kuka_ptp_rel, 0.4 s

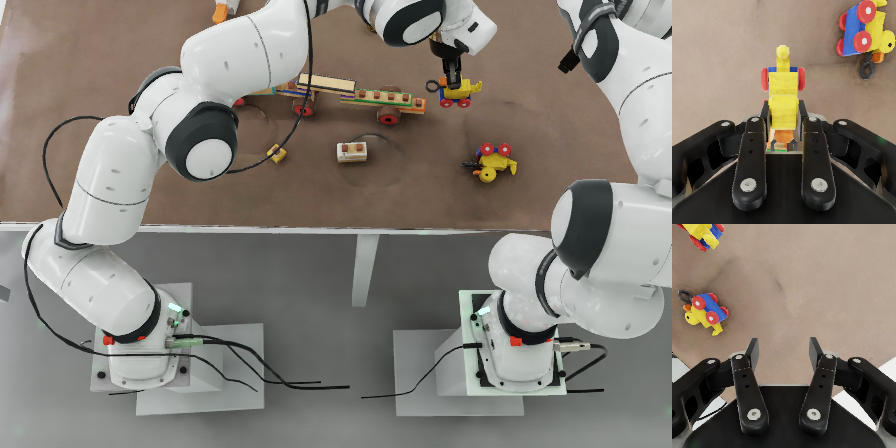R joints -19 -23 5 -133 9 114 -67, 443 -477 217, 9 9 -99, 77 -63 1, 56. L joints -40 43 -29 -61 13 112 29, 443 -258 147, -1 -24 -97, -100 -1 1, 27. Camera -275 -21 1153, 36 0 -93, 1 -100 0

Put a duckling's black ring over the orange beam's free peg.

R: GRIP(56.4)
L: PTP_REL {A1 2.42, A2 -2.21, A3 -0.59, A4 -7.93, A5 -0.20, A6 4.79, A7 2.09}
L: GRIP(0.0)
